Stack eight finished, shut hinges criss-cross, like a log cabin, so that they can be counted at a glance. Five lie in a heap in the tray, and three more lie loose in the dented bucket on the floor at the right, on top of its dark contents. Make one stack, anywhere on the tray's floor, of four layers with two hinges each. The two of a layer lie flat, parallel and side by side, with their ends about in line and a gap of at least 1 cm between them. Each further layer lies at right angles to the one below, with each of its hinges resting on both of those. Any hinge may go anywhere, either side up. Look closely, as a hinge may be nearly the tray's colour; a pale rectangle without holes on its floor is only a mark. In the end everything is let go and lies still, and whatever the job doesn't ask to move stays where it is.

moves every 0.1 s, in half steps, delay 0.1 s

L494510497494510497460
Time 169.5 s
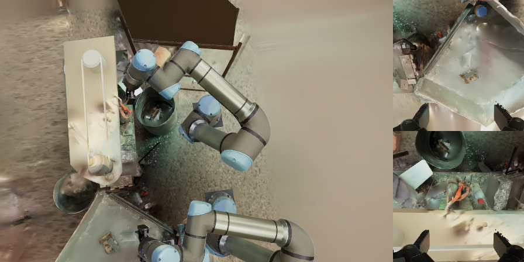C580 R422795341455589490514496401088 L443792183453588494512499401088

L487518494491520494460
L473540490482542489460
L464554486476556486467
L454570482468570483482
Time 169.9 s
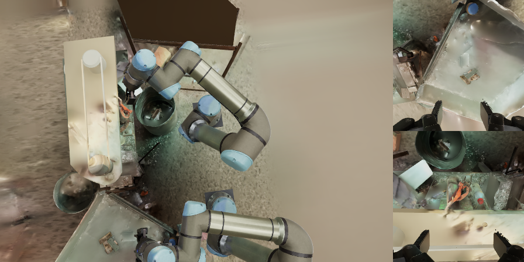C580 R422795341455589490514496401088 L439797182457590495489489401045

L453572480468574483492
L451576480469578481500
L453576480471580481500
L451576480473582481500
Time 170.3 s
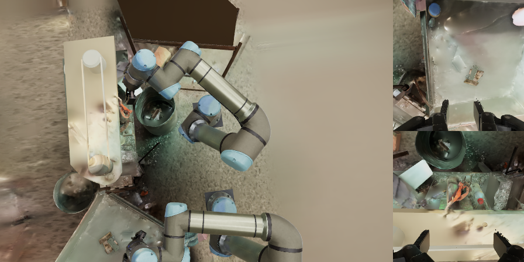C580 R422795341455589490514496401088 L430811178466594495443475422037

L451572480474582484500
L449572479479582482500
L451572480479582482500
L451572478481584483500
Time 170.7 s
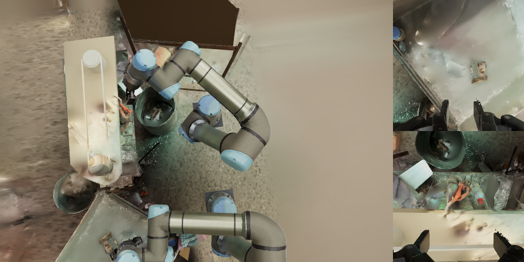C580 R422795341455589490514496401088 L421824174475597497409475465037

L451574480482584485500
L449572478484584483500
L449574479486584484500
L449572479488584484500
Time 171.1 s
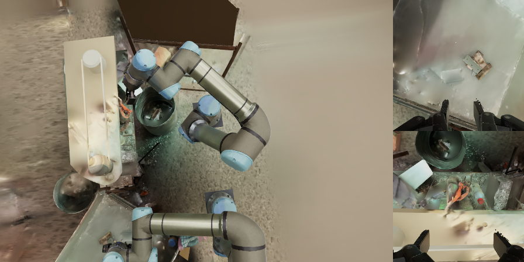C580 R422795341455589490514496401088 L412838171484599498403484520037

L451574480490584484500
L451572480492586485500
L451574480494586485500
L453570480496582485500
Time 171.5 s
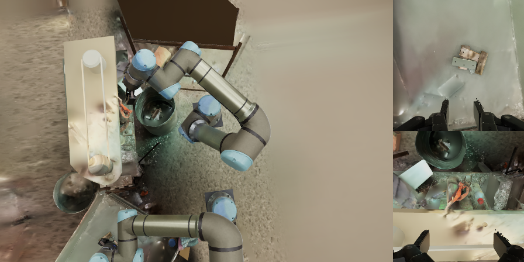C580 R422795341455589490514496401088 L403851167493600499427495568037

L455566480498576488500
L468548485500556490500
L476536488501540492500
L488516496501518496500
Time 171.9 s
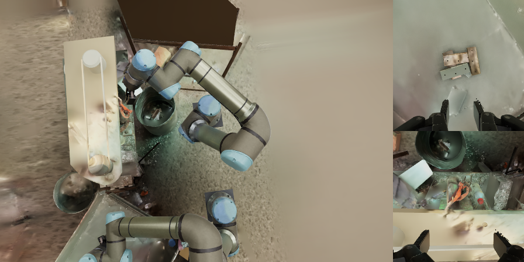C580 R422795341455589490514496401088 L397861164500600500458500591037

L494508497500508498500
hold
hold
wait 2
L495512495500494502540
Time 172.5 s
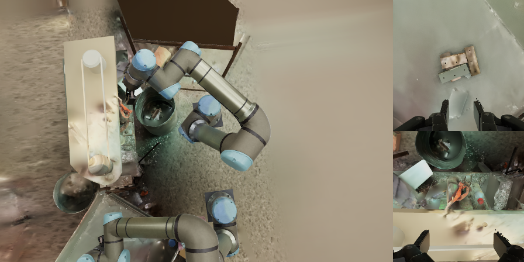C580 R422795341455589490514496401088 L396862164500600500461500592037

L491524492502488500540
L484554483504474501540
L479572478506466501532
L474584473506460501520
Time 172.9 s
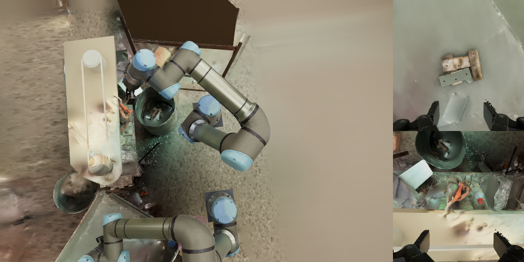C580 R422795341455589490514496401088 L393869162499600502449498586075

L476584474506460499508
L479568478504468499500
L484548483502476500500
L493522493502490500500
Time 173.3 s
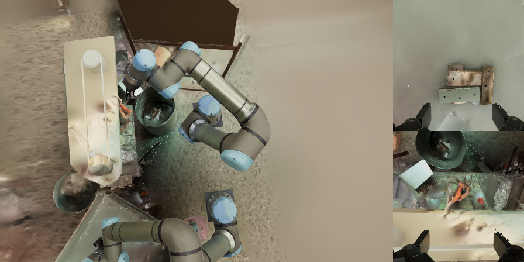C580 R422795341455589490514496401088 L389882158499600504433496574084

L499510496
L500500500
hold
hold
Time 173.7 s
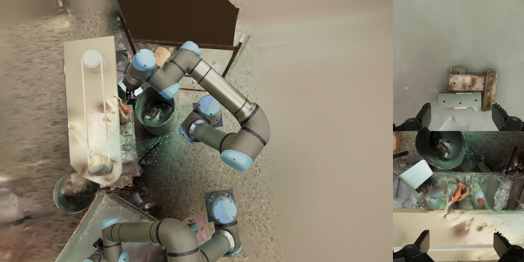C580 R422795341455589490514496401088 L389883157499600505431496573084

hold
L495502503496486497500
L491502507495474495500
L481504515487444492500
L476506520484426489500
L470506525477406490500
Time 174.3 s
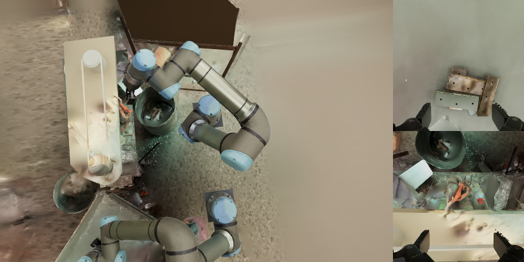C580 R422795341455589490514496401088 L386884159503600499413503549084

L467506527475402492500
L465506529470400495500
L467508527468400497500
L468506525467406501500
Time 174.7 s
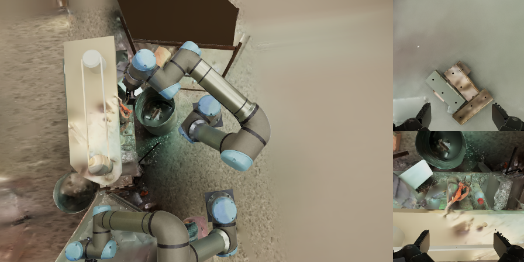C580 R422795341455589490514496401088 L380885164512598486401510487084

L470506525467410505500
L476504520475434504500
L484504514481452505500
L493502505491480503500
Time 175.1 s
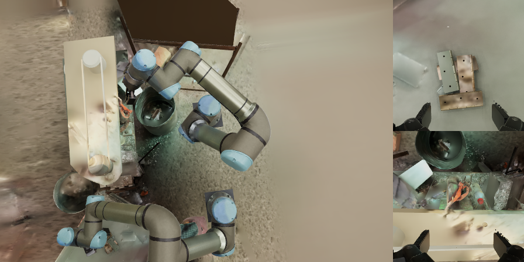C580 R422795341455589490514496401088 L376886168519595477417502444084

L497502504496492501500
hold
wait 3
L502512498498500500500
L505524495496500497500
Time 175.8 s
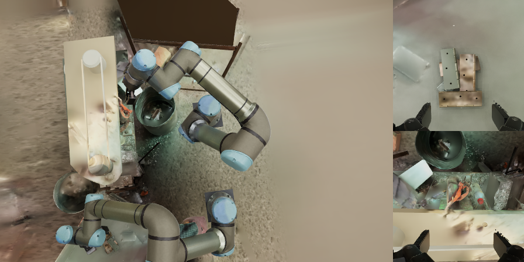C580 R422795341455589490514496401088 L376886168519595475420501441084

L510542487494500497500
L510550485
L510542487
L508528489
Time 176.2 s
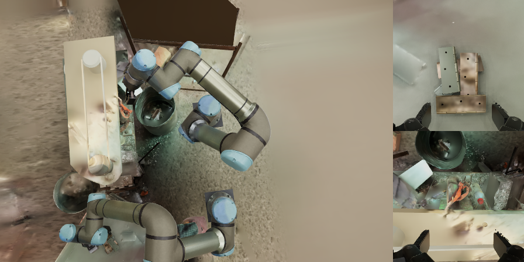C580 R422795341455589490514496401088 L377894166520594473419500441084

L505516493
L505514493
L503508494
L503504496
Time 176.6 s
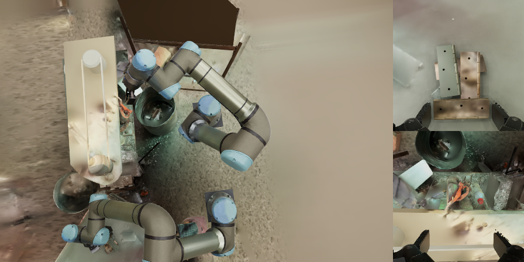C580 R422795341455589490514496401088 L378896165520594473419500441084

hold
hold
hold
L500500498498500500460
L500500498498500500460
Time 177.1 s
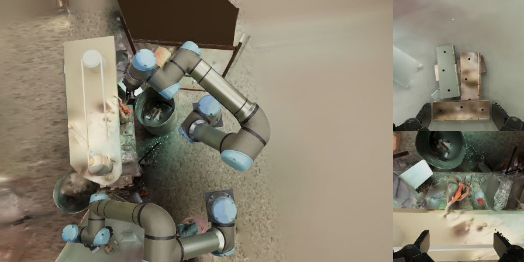C580 R422795341455589490514496401088 L378897165520594473419500441081

L500500500498500500460
L500500502500500500460
L500500502500500500460
L500500500500500500460
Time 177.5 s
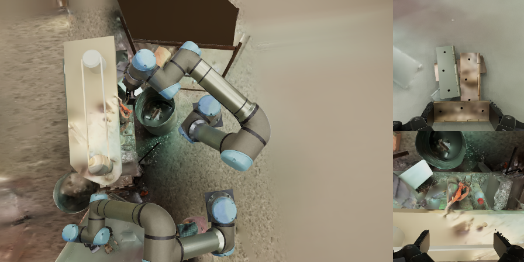C580 R422795341455589490514496401088 L378897165520594472419500441075

hold
L500484500
L500466500
L504438501502504498490
L506420499506508499490
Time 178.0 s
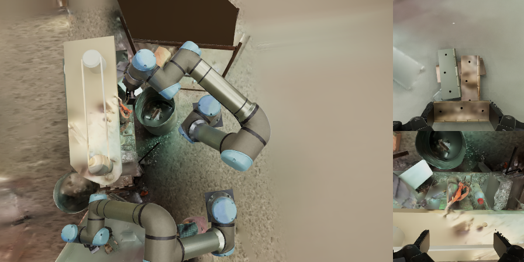C580 R422795341455589490514496401088 L378892165521594472419501441075

L526434500514526498490
L543458499522540500490
L565484500531562499490
L573490500536570502490
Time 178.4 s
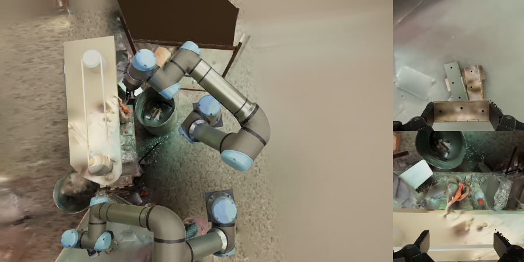C580 R422795341455589490514496401088 L385883165517597480408508462075

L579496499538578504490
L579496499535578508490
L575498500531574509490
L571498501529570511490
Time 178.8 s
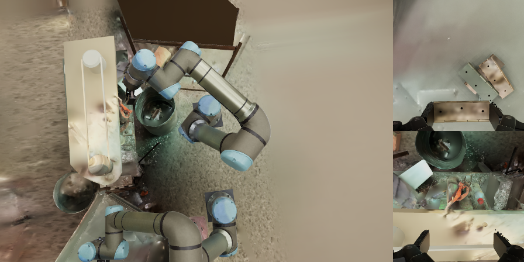C580 R422795341455589490514496401088 L400883165507600497401508512075

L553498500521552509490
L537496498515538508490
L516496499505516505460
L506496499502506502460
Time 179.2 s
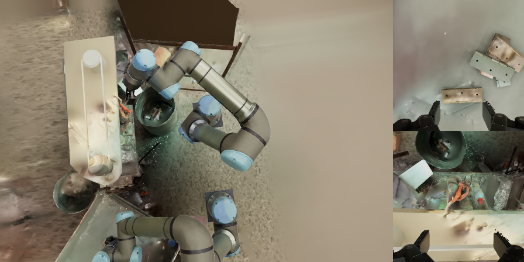C580 R422795341455589490514496401088 L407883165503600506408500538052

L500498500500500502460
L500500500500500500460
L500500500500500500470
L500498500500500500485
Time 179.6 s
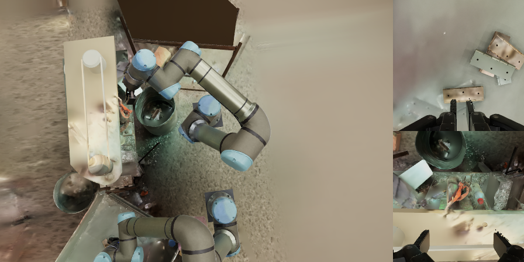C580 R422795341455589490514496401088 L408883165503600506408500538002

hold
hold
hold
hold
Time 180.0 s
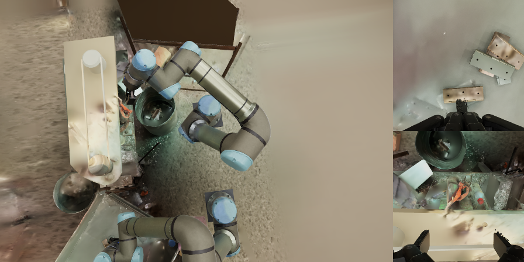C580 R422795341455589490514496401088 L407883165503600506408500538000

L500502500500514500537
L500504500500528502537
L498506500499560504535
L498510502497582506523
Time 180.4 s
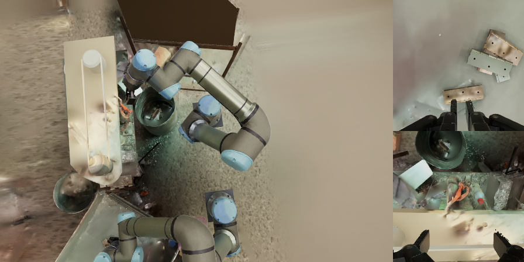C580 R422795341455589490514496401088 L407883165502600505415499553026

L496512501497602506511
L498514502497606506500
L496512501497610504500
L498512502497612504500
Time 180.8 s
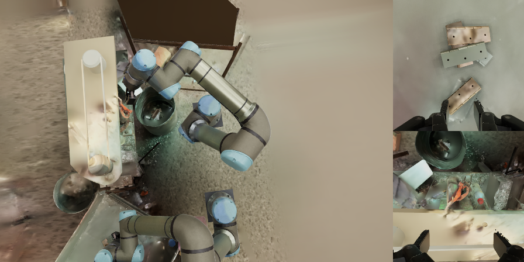C580 R422795341455589490514496401088 L407885165501600503466498594038

L496512501497604504500
L498512502497596504500
L498524502498566502500
L500536502498542500500
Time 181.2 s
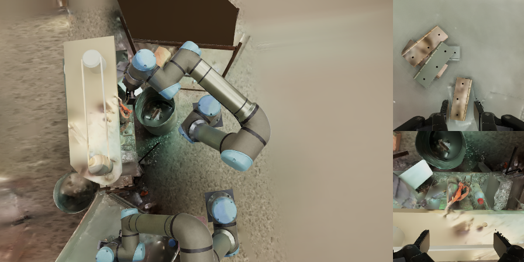C580 R422795341455589490514496401088 L406887166500600500526500596038

L500544500498516500500
L500542500498506500500
L500532500
L500524502
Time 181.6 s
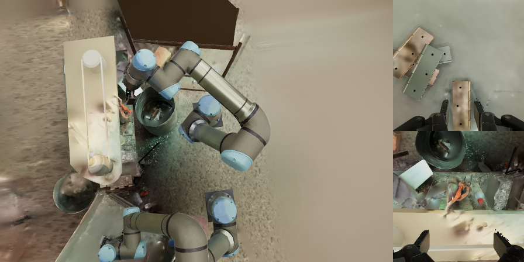C580 R422795341455589490514496401088 L406894166500600500532500595038

L502512502
L502506500
hold
hold
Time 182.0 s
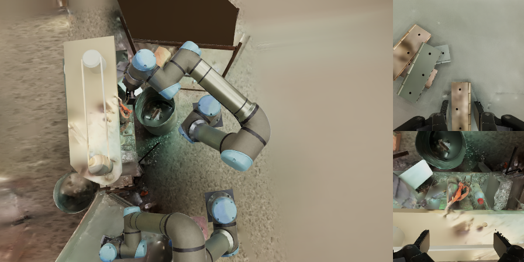C580 R422795341455589490514496401088 L406895166500600500532500595038

hold
L500500500500500500463
L500500500500500500463
L500500500500500500465
L500500500500500500473
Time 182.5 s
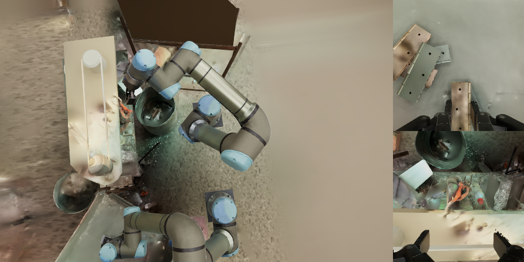C580 R422795341455589490514496401088 L406895166500600500532500595028

L500500500500500500473
L500500500500500500473
L500486500
L500470500
L498440500
L498424498500502500490
